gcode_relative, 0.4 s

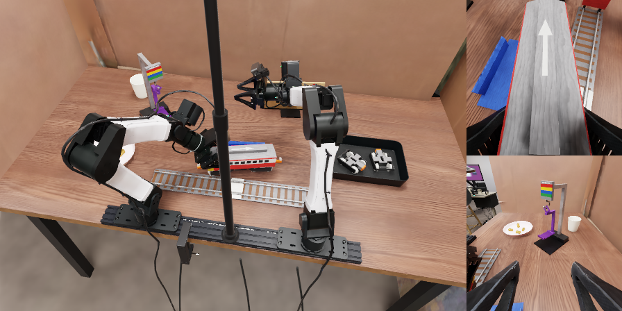R 415 35 219, 0 99 -14, 100 0 0, 54. L 217 61 106, 21 -68 -70, -95 -31 2, 69. Camera -472 -96 919, 65 11 -75, 17 -99 0

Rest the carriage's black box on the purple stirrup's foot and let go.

T1 G91 G1 X0.0 Y0.0 Z0.0 A0.0 B0.0 C0.0 S54.2
T2 G91 G1 X21.4 Y46.6 Z12.4 A-0.4 B-1.6 C5.7 S27.2
